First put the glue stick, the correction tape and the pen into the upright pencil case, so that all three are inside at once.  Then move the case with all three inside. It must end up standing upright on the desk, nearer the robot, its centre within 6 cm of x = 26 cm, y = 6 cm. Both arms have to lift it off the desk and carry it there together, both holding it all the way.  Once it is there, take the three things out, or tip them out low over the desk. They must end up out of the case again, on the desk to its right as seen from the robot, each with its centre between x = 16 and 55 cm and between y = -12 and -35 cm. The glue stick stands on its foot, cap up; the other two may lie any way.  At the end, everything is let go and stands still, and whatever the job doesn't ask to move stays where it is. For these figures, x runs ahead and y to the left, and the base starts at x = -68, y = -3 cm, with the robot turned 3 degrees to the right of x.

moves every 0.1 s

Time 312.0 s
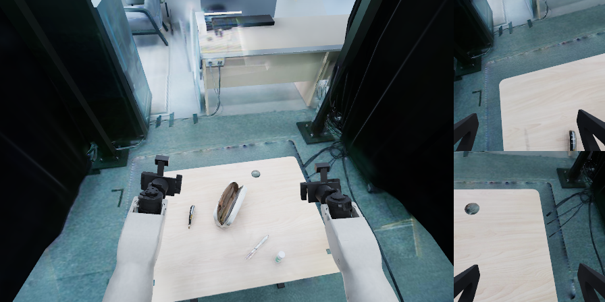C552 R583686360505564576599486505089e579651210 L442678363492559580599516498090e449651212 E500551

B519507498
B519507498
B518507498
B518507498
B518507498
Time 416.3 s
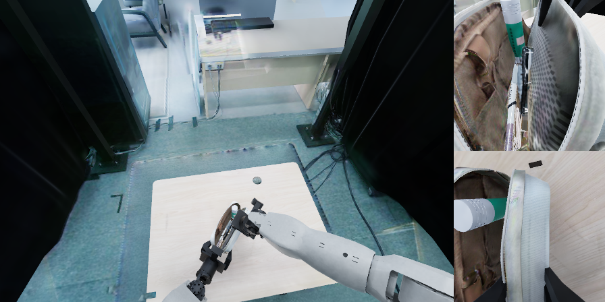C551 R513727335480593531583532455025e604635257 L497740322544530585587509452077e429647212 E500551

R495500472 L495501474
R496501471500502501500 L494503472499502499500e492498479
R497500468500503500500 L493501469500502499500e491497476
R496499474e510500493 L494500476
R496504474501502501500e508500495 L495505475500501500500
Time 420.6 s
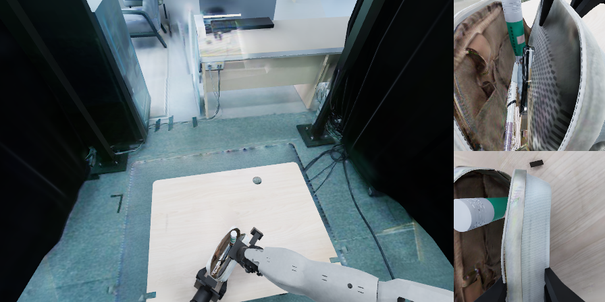C551 R510737312481593532580534451029e607638249 L493750300549529582585508447079e429646203 E500551

R500501500500501500523 L501501500500501500514
R502502499499500499515 L501501500500501500510
R503504498
R503504497 L501502498
R503503497 L501502498
R503503497 L501502498
R504504498 L500502499
R504504497 L500502499
R506490492 L500502499
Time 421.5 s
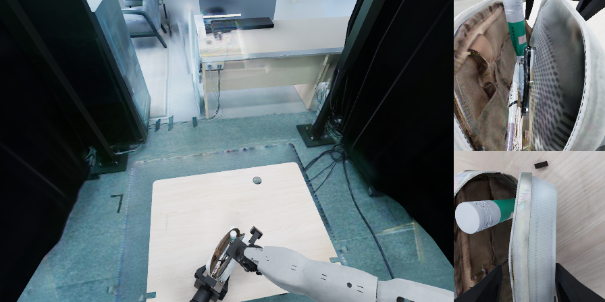C551 R510735313480592533579535450047e607637249 L493750300548530582585507448090e429646203 E500551

R509476488 L500502499
R510475489
R515480494501497498500
R515480496501495497500
R514486501503489495500e519485516
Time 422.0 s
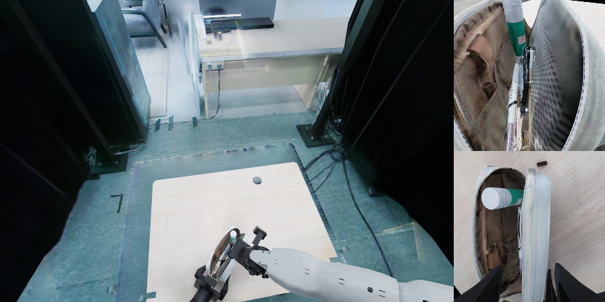C551 R512723308479592533582535455047e615634249 L493750300548529582585508447090e429646203 E500551

R509493504505483495500e514484522
R508495510506482495500
R508494513506483495500
R510497510505482494500
R509499508505482494500
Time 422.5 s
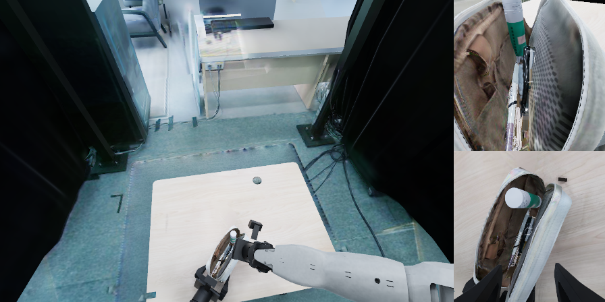C551 R513720311474590534594532487047e620627257 L493750300548529582585508447090e429646203 E500551

R508499509505482494500
R508498511505483494500
R508497512506483495500
R508498512506482495500
R510499510505483494500e505496503
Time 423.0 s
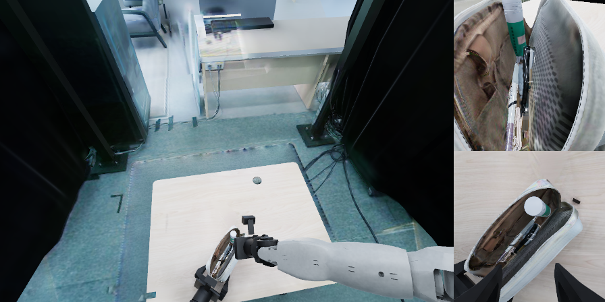C551 R512718314467589533594527521047e622622264 L493750300548529582585508447090e429646203 E500551

R509498511506483494500e505499499
R509500509506483494500
R511505502504483493500
R510501507505483494500
R509497515507483495500e504498501
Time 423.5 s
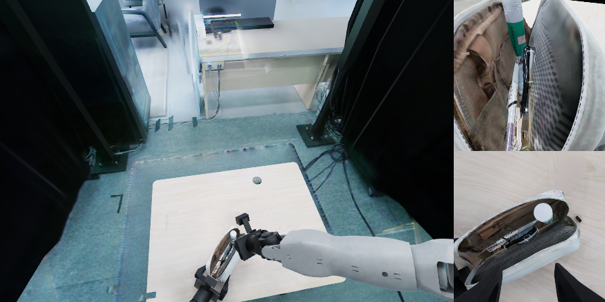C551 R513716317462588530583518553047e623618267 L493750300549529582585508447090e429646203 E500551

R509496517507483494500e504500498 Le504502496
R510502509505484494500 Le504502496
R510509497504483494500 L500502500
R509503507506483494500e502497503 L503503497
R508498515507484494500e501499502 L502503497
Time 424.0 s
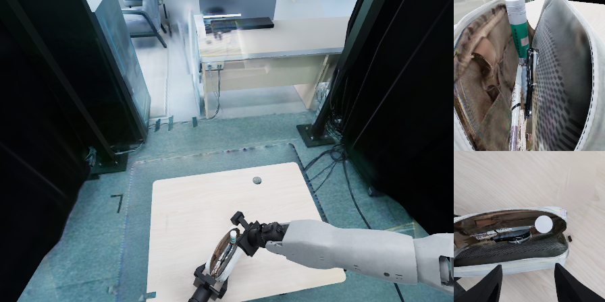C551 R514715320458587525562507578047e624617268 L493749301548529583585508447090e429647202 E500551

R508500514507485495500 L501503498
R506509504503489495500 L501502498
R505509508503496496500e495509495 L501502499
R502507512503499498500e494514490 L501502499
R500512501 L501502499
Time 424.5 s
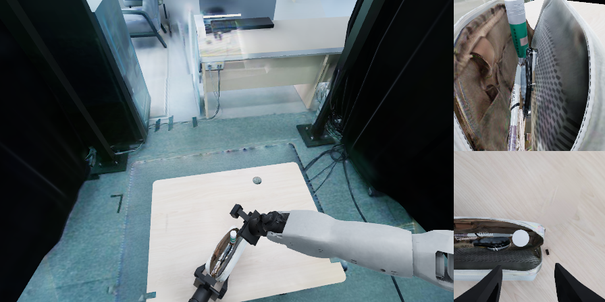C551 R515715327458587526552500585047e623617269 L493750301548529582585508447090e430647202 E500551

R501516495499498498500 L501502499
R502512502501498497500 L501502499
R502508506502499498500e495509494 L501502499
R502503507e497509493 L501502499
R504504503
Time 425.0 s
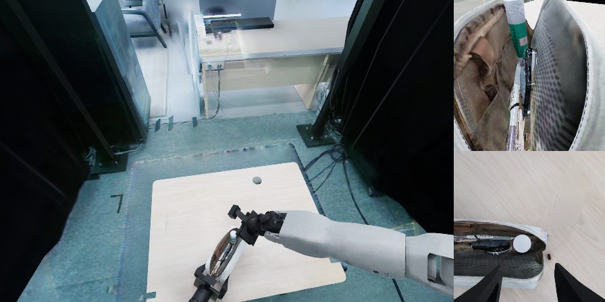C551 R513717328457587525550500586047e621620268 L493750301549529582585508447090e430647202 E500551

R506509495
R506507497
R505504501
R505504501
R505504501
R505504501
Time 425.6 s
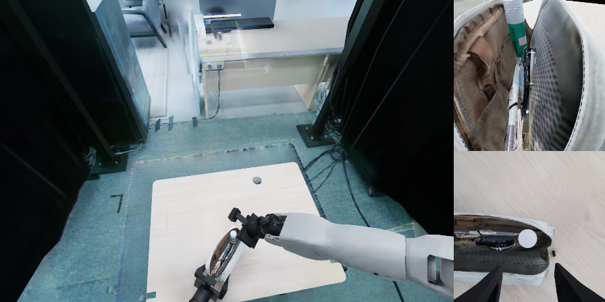C551 R514719326458587524550501587047e621620267 L493750301549529582585508447090e430647202 E500551

R504503501
R502503501
R501502501
R501502500
R501502500
R501502500
R501502500
R501502500
R501502500
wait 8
R493515501
R488526502
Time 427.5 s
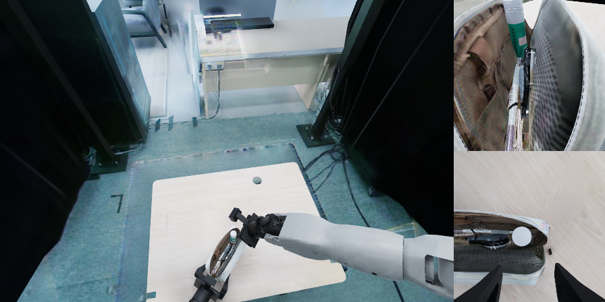C551 R515722327460588525551499586047e619621268 L493750301549529582585508447090e430647202 E500551

R487523500
R486518499
R488516503
R491516505e484513496
R492512504e487513494
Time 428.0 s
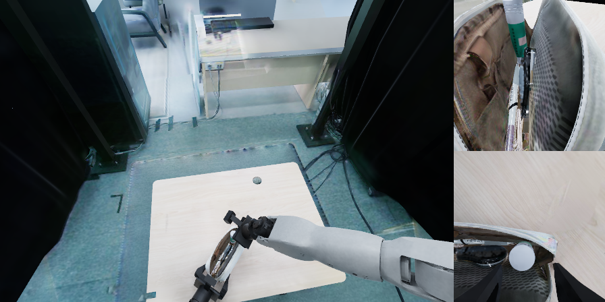C551 R510730329460588525550498586047e611626268 L493750301549529582585508447090e430647202 E500551

R493512498
R494512497
R495509501
R494507503
R494507502
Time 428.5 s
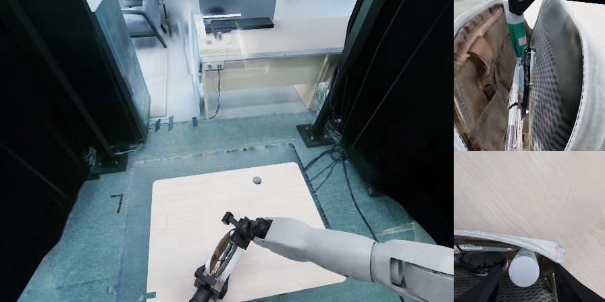C551 R508735329460588525551499586047e607628267 L493750301549529582585508447090e430647202 E500551

R495507501
R496505500
R497503499
R498501500
R498501500
R498501500
R498501500
R498501500
hold
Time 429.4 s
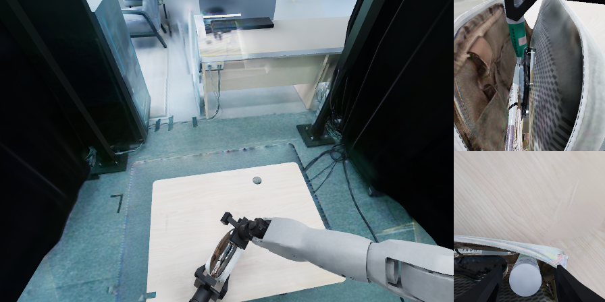C551 R507736329459588525550499586047e606629267 L493750301549529582585508447090e430647202 E500551

hold
hold
hold
R500502500
R500502500
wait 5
R500501500500500500494 L500501500500500500494
R500501500500500500494 L500501500500500500494
R500502499500500500488 L499502500500500500488
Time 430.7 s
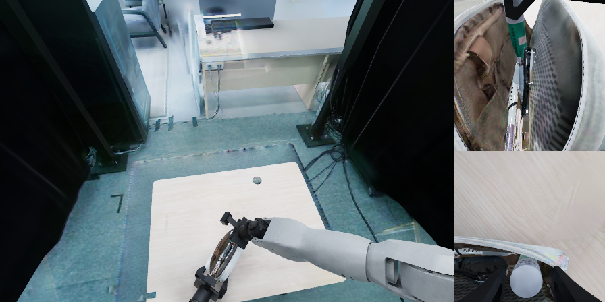C551 R507736329459588525550499586039e606629267 L493750301549529582585508447081e430647202 E500551

R501502500500500499488 L500502500500500500488
R501502500500500499488 L500501500500500500488
R500502500500500500488 L500501500500500500488
R500502499500500500488 L499502500500500500494
R500502499500500500488 L500502500500500500494
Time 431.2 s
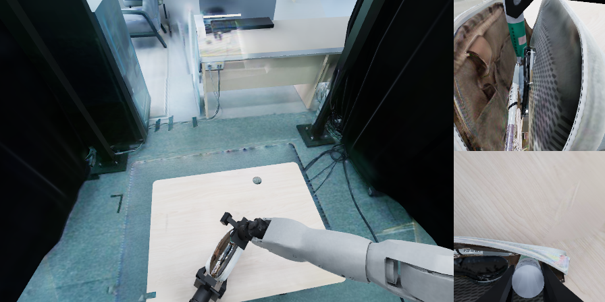C551 R507736329459588524550499586024e606629267 L493750301549529582585508447077e430647202 E500551

R501501500500500500494 L500501500500500500494
R501501500500500500494 L499501500500500500504
R501502501500500499494 L499502500
R501502501500500499504
hold
hold
hold
R501502499
hold
R501502500
R501502500
R501502500
R501502500
R501502500
hold
R500502499
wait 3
R501487500500500500490 L500501500500500500490
R502473499
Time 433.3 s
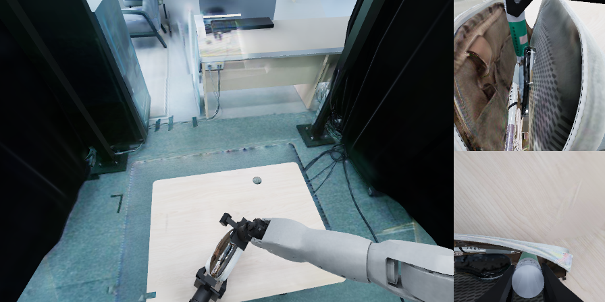C551 R507734327460589523550499587024e607628267 L493750301549529582585508447077e430647202 E500551

R501464499
R504461506
R504464507
R502465504
R502465502
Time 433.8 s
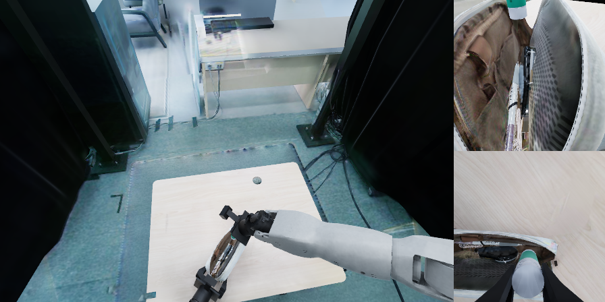C551 R507716327460589523550500587024e616623268 L493750301548530582585508447077e430647202 E500551

R502463502
R501476504e511487509
R510480509e514483512
R519477516
R518479518
